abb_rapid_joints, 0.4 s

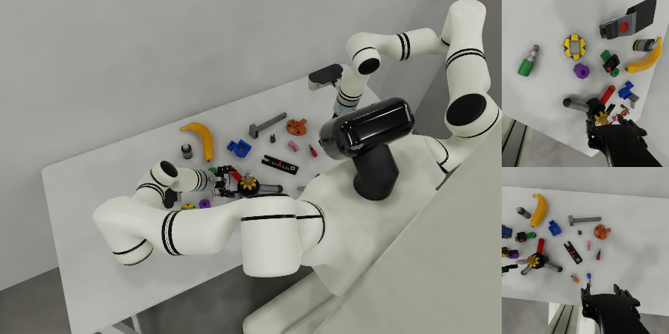R joints 65 64 -139 -109 84 80 69, 286 -192 187, 5 0 -100, 1 -100 0, 61. L joints -34 -76 142 75 -119 -39 -60, 343 119 109, 16 -63 -76, 84 -33 44, 59. Camera -176 348 1035, 48 -27 -83, -49 -87 0
T_ROB_R: MoveAbsJ [64.6,63.6,-139.4,-109.1,84.2,79.9,68.6], vmax, fine, tool0;
T_ROB_R: g_MoveTo 61.2;
T_ROB_L: MoveAbsJ [-33.9,-76.0,142.1,75.4,-119.4,-39.4,-59.8], vmax, fine, tool0;
T_ROB_L: g_MoveTo 58.6;

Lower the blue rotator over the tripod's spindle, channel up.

T_ROB_L: MoveAbsJ [-35.8,-72.7,144.6,81.4,-110.7,-34.9,-54.7], vmax, fine, tool0;
